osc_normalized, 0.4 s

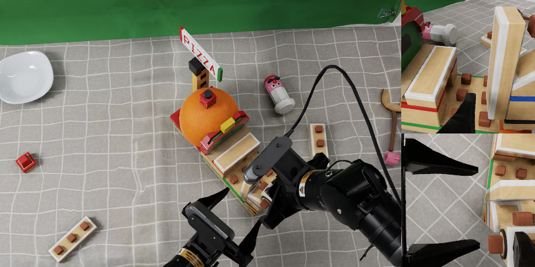R 299 -99 163, 29 26 -92, 69 -72 1, 13. L 286 -44 94, 68 -68 -27, -71 -70 -1, 73. Camera 94 41 929, 38 -3 -92, -7 -100 0

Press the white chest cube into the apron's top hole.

[0.000, -0.006, 0.003, -0.003, -0.001, -0.011, 1.00, 0.000, 0.000, -0.001, -0.002, 0.000, -0.001, -0.47]
